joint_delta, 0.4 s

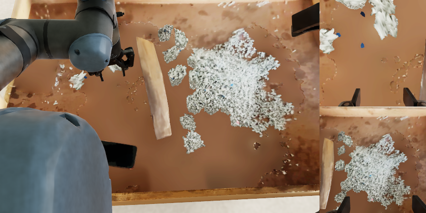R joints -71 -54 -112 -77 81 15, 380 -307 433, 49 0 -87, 1 -100 1, 88. L joints -92 -104 -110 -56 90 -15, 522 97 108, 0 0 -100, 21 -98 0, 64. Camera 67 6 767, 46 -6 -89, -7 -100 3

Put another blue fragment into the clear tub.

R500500500500500500501 L551469543488500571499
